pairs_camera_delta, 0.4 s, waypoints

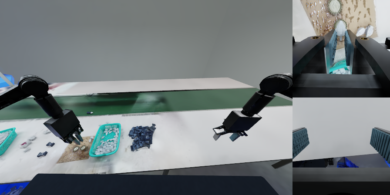R 448 244 479, 0 83 55, 100 3 -4, 84. L -396 256 481, 0 84 54, 20 -53 82, 12. Base. Camera 559, -1 -84 -54

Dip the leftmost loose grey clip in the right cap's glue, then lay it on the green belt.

R: position x=+0 y=+0 z=+1 rotation rx=+0.1 ry=+0.0 rz=+0.0 | L: position x=+0 y=+1 z=+0 rotation rx=-0.2 ry=+0.1 rz=+0.0 grip=-4 | base forward=+11 left=-2 turn_left=-0.6
